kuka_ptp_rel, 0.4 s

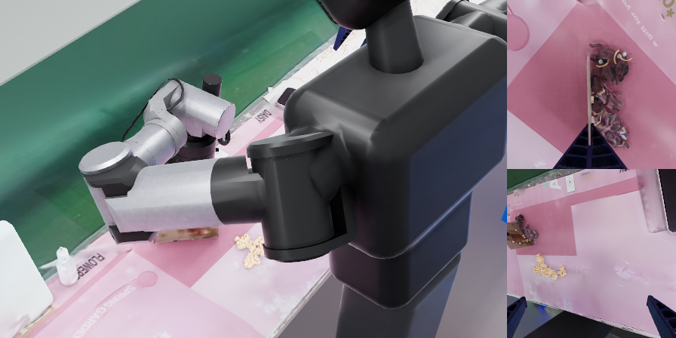R joints -9 -83 -6 -93 -117 82 -84, 333 -342 252, 20 57 -80, 0 -81 -58, 103. L joints -66 43 -68 -101 61 89 -35, 352 120 73, 10 14 -98, 78 -62 -1, 1. Camera -409 705 1162, 49 -51 -71, -72 -70 0

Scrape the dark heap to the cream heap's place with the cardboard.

R: GRIP(103.4)
L: PTP_REL {A1 -0.58, A2 2.25, A3 1.18, A4 -4.12, A5 1.30, A6 1.81, A7 -1.94}
L: GRIP(0.0)
